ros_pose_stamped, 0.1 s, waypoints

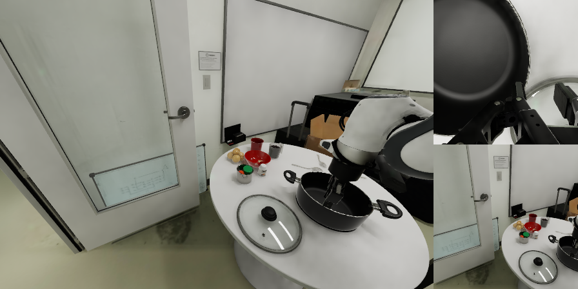R 473 140 141, 0 0 -100, -29 96 0, 39. Camera 410 657 537, 72 -51 -47, -57 -82 1
pose: {position: {x: 0.4731, y: 0.1397, z: 0.1412}, orientation: {x: 0.148, y: -0.989, z: 0.000, w: 0.001}}
gripper: {position: 0.0393}

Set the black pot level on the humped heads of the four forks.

pose: {position: {x: 0.4528, y: 0.1248, z: 0.1581}, orientation: {x: 0.181, y: -0.983, z: -0.001, w: 0.001}}
gripper: {position: 0.0403}
